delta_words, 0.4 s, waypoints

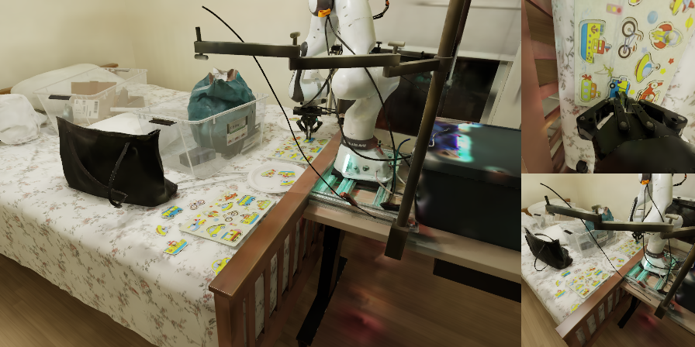R 248 687 1602, 5 100 -1, -94 5 33, 11. Camera 718, 0 49 87, 100 0 0

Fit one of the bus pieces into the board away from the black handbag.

R up 4 near 1 open 17
